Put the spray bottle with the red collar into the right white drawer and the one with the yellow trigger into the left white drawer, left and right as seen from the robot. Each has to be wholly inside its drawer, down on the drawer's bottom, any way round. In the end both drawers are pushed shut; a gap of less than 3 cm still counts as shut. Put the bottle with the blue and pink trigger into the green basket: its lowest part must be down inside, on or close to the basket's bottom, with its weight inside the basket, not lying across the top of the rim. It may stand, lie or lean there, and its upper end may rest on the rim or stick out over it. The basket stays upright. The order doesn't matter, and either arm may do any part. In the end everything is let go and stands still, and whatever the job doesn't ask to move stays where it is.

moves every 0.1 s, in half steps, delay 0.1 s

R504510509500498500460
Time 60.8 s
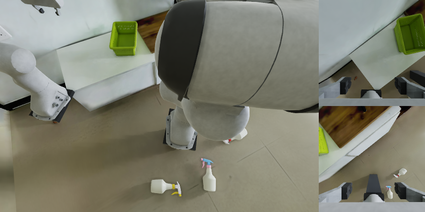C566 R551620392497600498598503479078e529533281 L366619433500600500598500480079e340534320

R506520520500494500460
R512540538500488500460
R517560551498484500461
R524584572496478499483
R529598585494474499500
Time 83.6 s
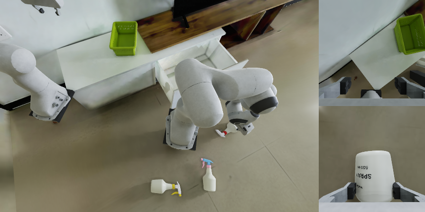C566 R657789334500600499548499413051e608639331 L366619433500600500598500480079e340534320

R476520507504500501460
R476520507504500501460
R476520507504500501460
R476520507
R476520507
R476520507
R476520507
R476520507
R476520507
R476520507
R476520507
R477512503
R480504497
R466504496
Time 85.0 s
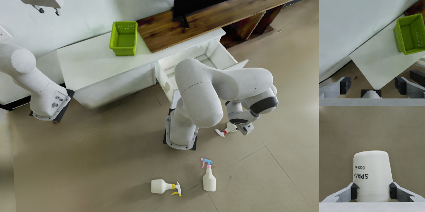C566 R656789334500600499548499413050e608639331 L366619433500600500598500480079e340534320

R452504493
R442504492
R434504491504500501460
R436506491504500501460
R440506492506500501460
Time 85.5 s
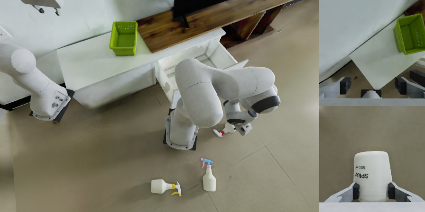C566 R653786333502600498548497412028e609637331 L366619433500600500598500480079e340534320

R500500500500500500500
R500500500500500500522
R509502498500500500527
R506502499500500500517
R506504501
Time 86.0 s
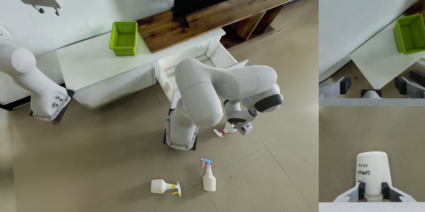C566 R652785333501600498548497412029e610634331 L366619433500600500598500480079e340534320

R504504501
R504504501
R504504501
R499504498500500502540
R494504492501498504540
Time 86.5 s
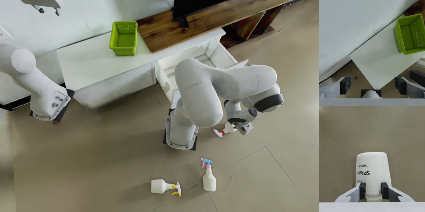C566 R653785333501600498548498412042e610634331 L366619433500600500598500480079e340534320

R483504484500498510529
R476502478501496513507
R466500469504494519500
R459498464505492524500
R452504460507490524500
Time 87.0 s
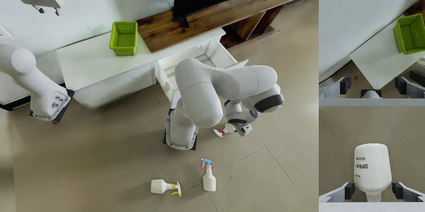C566 R648787329492600497548502412069e610634330 L366619433500600500598500480079e340534320

R448510459507490524500
R452524468506490518500
R460538480505490512500
R469546491505492503500
R476554496506492501500
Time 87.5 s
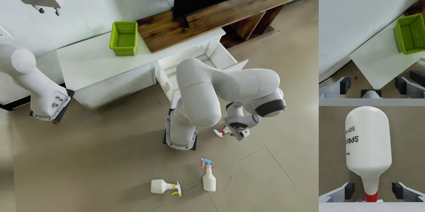C566 R641790323480598498548508413069e611635326 L366619433500600500598500480079e340534320

R485552501506492499500
R492548500507492497500
R498536501507494497500
R501524502507494497500
R504518501507494497500
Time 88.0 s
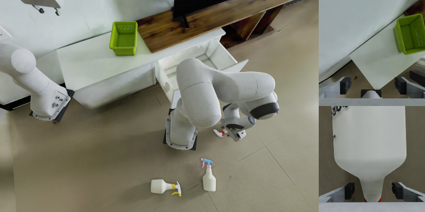C566 R638795323480598498549508413069e609640325 L366619433500600500598500480079e340534320

R504512501507494497500
R502512500506494499500
R500512502506494499500
R498512501506496499500
R498510501
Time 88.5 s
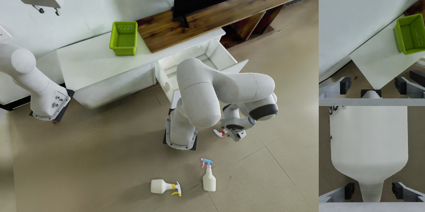C566 R639796323480598499550510414069e609641324 L366619433500600500598500480079e340534320

R500506502
R500504502
R497502503
R493502503
R492502500
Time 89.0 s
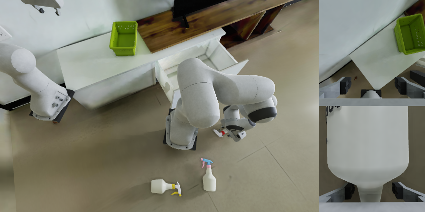C566 R640797323481598501551511414069e609642322 L366619433500600500598500480079e340534320

R492502498
R494502499
hold
hold
hold
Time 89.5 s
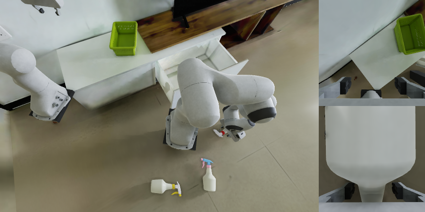C566 R638797323480598501551511414069e608643322 L366619433500600500598500480079e340534320

hold
hold
R502496499
R504496499
R504494499
R505494497
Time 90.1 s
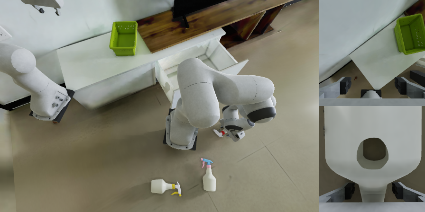C566 R638798324480598501551511415069e608643322 L366619433500600500598500480079e340534320

R505494497
R502496499
R502496499
R502496500
R502496500
R502496500498500500460
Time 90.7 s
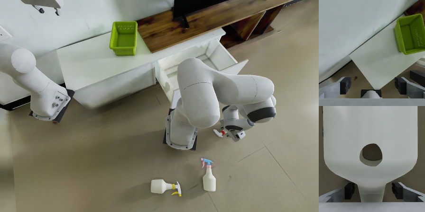C566 R638798323481598500551510415069e608643323 L366619433500600500598500480079e340534320

R502496500500500500460
R500496500500500500460
R500496500500502500470
R498498500500502500472
R498498500500502500472
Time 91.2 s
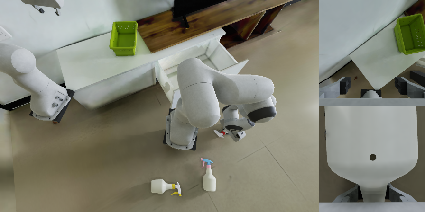C566 R639797323481598500552510415029e608643323 L366619433500600500598500480079e340534320

R498498500500502500472
hold
hold
hold
hold
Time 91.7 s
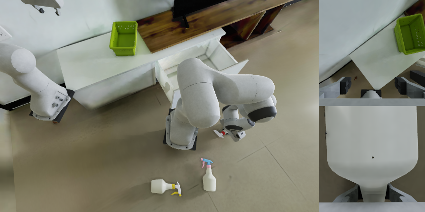C566 R639797323481598500551510415029e609641323 L366619433500600500598500480079e340534320

hold
R502486500
R504470501
R508440502
R512416501
R517384506
R519360509
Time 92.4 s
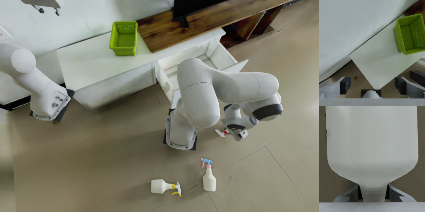C566 R641788323482598500551509414029e612632324 L366619433500600500598500480079e340534320

R513340532
R504326552499500504490
R489326582497500503490
R476330601495502503490
R463336612495502505490
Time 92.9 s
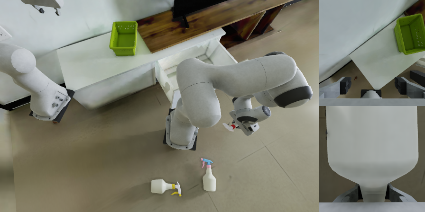C566 R646759332483599499551508414029e614605330 L366619433500600500598500480079e340534320

R459340612495502505490
R457342605495502505490
R461342596493502504490
R460342591493502503490
R460342591493502503490
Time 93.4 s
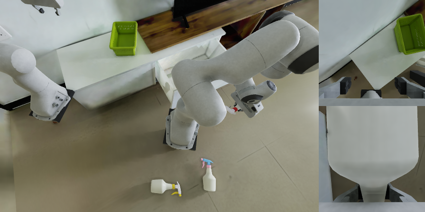C566 R639731354483598496550505414029e603578344 L366619433500600500598500480079e340534320

R455344592496504501490
R452344591
R445348594496504501490
R442352595
R432362603494502501490
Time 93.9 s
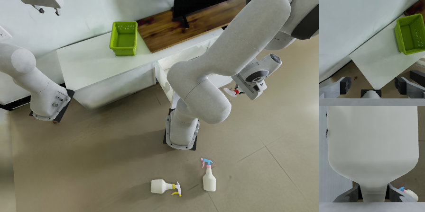C566 R630703373484598494548502412029e584556350 L366619433500600500598500480079e340534320

R427372610
R415390614492500498490
R407406616492500498490
R397428615493500496490
R388444615493500496490
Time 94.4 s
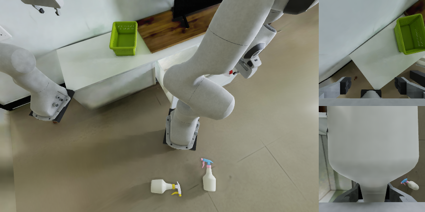C566 R612682396484598491546499411029e565543351 L366619433500600500598500480079e340534320

R379466611491500496490
R373480610491500496490
R371508601493498496490
R373530595493498496490
R400568577495498497490
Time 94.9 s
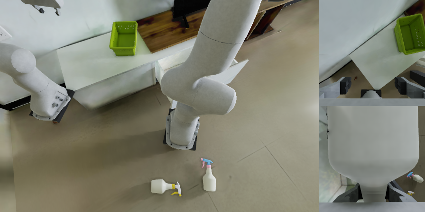C566 R585679415487598488544495410029e554542356 L366619433500600500598500480079e340534320

R425604566495498495490
R463640551
R488664542
R504676536
R510680535
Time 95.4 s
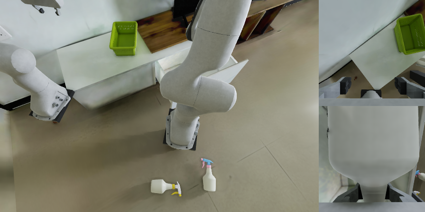C566 R574698419490598485545491411029e553552368 L366619433500600500598500480079e340534320

R510674537
R507670539
R507664539503502505490
R505662538505502505490
R506658536505500505490
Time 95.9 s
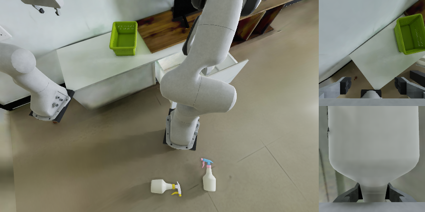C566 R574726420491598483544489411029e557574383 L366619433500600500598500480079e340534320

R506658534505500505490
R505644532505500505490
R505632532505500505490
R505606532505500505490
R505582530505500503490
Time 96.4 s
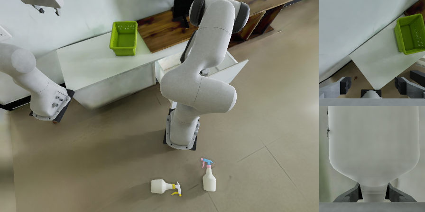C566 R574749421491598483544489411029e560594389 L366619433500600500598500480079e340534320

R506554528507500504490
R504536526507500504490
R503524523505500505490
R501518521505498505490
R502518519505498505490
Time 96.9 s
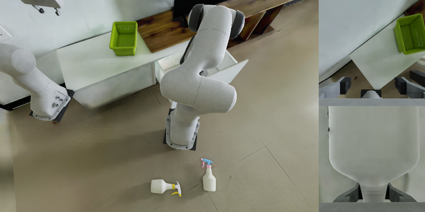C566 R574753422491598484544489411029e561601390 L366619433500600500598500480079e340534320

R500518516503498505490
R501518515
R502516509
R501512504
R500504500
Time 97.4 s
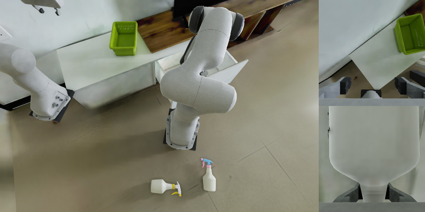C566 R575756425490598486544492411029e561602390 L366619433500600500598500480079e340534320

hold
R498494500
R498494500
R499494498
R499494498
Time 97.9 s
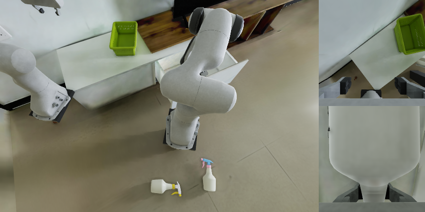C566 R575756425489598486545492411029e561604390 L366619433500600500598500480079e340534320

R499494498
R499494498
R499494498
R499494498
R499494498
R499496498
R499496498
R499496498
R499496498
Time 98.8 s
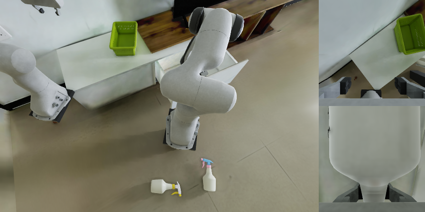C566 R574756425489598485545492411029e561603389 L366619433500600500598500480079e340534320

hold
hold
hold
hold
hold
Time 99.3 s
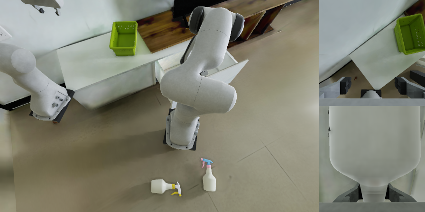C566 R574755424489598485545491411029e561603389 L366619433500600500598500480079e340534320

hold
R502502500502502500530
R502502500502502500530
R502502500502502500529
R502502500502500500508
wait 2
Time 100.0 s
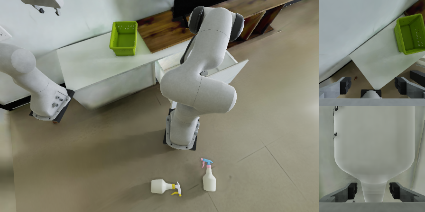C566 R574755425489598485545492411058e561603389 L366619433500600500598500480079e340534320

hold
hold
hold
R500484500
R500466500
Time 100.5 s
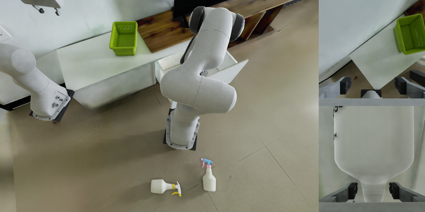C566 R574755425489598486544492411058e562601389 L366619433500600500598500480079e340534320

R500428498
R501396496
R499360494
R498338489
R497326485
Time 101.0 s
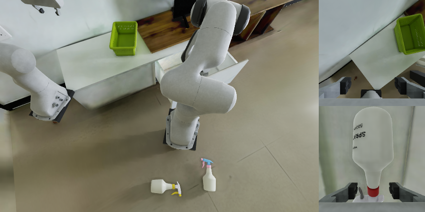C566 R575740426489599488544494411058e561588386 L366619433500600500598500480079e340534320

R496320481494500501500
R497314477494500501500
R499312477494500501500
R499308477
R499306477494496499500
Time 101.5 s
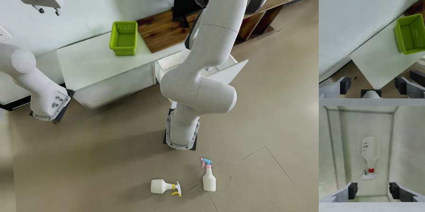C566 R576708426488599488544495411058e557562375 L366619433500600500598500480079e340534320

R517322473501480502460
R537342466509464506460
R560396457517448508460
R577444453522440511481
R579482451524436510500
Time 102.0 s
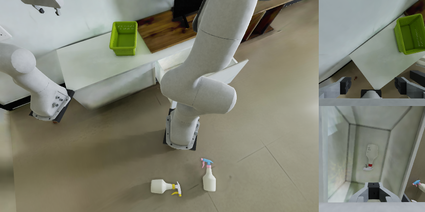C566 R583680422486599494564505423000e555544358 L366619433500600500598500480079e340534320

R576502456526436510500
R572506464529436507500
R569506467532436504500
R567504469533436500500
R568504467533436498500
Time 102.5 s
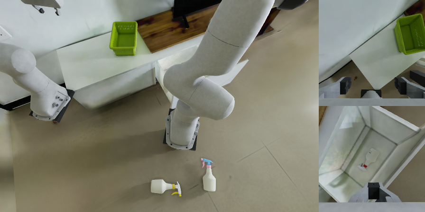C566 R599680412481598507590520461000e564542349 L366619433500600500598500480079e340534320

R566504464532436493500
R566504464533436491500
R565506462533438489500
R563508461534438487500
R563514459535438484500
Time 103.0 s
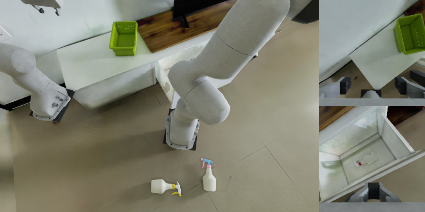C566 R612680403482596521598517507000e573542340 L366619433500600500598500480079e340534320

R563518459535440482500
R556550472540450487500
R551580485545458492500
R539618507547474503500
R534646529548486514500
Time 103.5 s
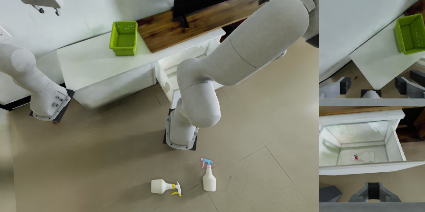C566 R622686393481591537590501543000e587550328 L366619433500600500598500480079e340534320

R530656546547496519500
R528658556546502521500
R523636559537506517500
R517614559528506513500
R510584560517504508500
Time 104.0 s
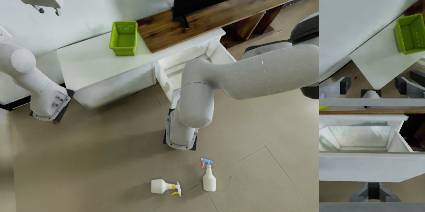C566 R624711397471577557589500545000e609574316 L366619433500600500598500480079e340534320

R505562559509502504500
R503538550
R500524543
R499518537
R500516533
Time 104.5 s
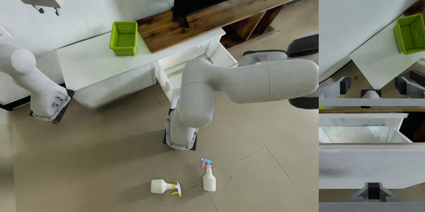C566 R623716403471574560590500544000e614586316 L366619433500600500598500480079e340534320

R501516529
R499518529
R499518529
R499520529
R499520529
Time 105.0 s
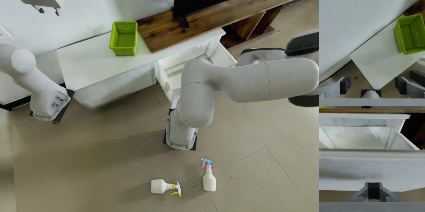C566 R622716406471574560589499545000e614586317 L366619433500600500598500480079e340534320

R499520531
R496520536
R494520542
R487520556497504503500
R479520571497504505500
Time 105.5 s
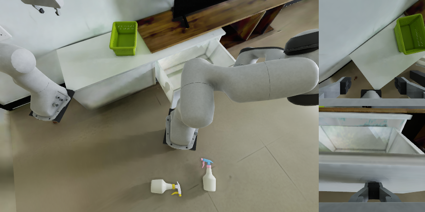C566 R621716408471575560589498546000e613587320 L366619433500600500598500480079e340534320

R467520597497504505500
R456520615497504505500
R447520637499504506500
R439520652499504506500
R433520661501504506500
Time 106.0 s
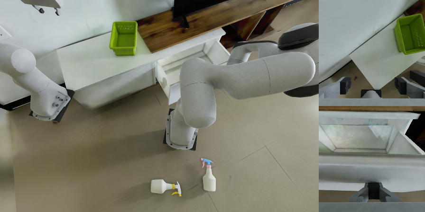C566 R614716422471576558589499546000e612589330 L366619433500600500598500480079e340534320

R432520667501504506500
R432520667501504506500
R433520663501506506500
R437520652503506507500
R444520641503506505500
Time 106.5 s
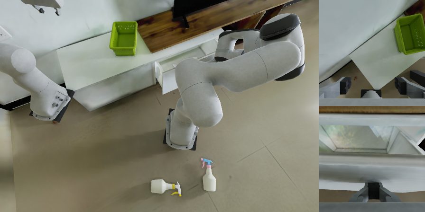C566 R602716447470576558588499547000e607595348 L366619433500600500598500480079e340534320

R452520622503506505500
R460520608501508504500
R469520589501508504500
R476520575501506504500
R484520558499506504500
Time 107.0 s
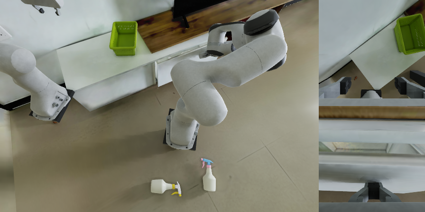C566 R594716464470575560589498546000e601599360 L366619433500600500598500480079e340534320

R489520545499506504500
R494520535499506504500
R497520530499506504500
R497520528499506504500
R497520530499506504500
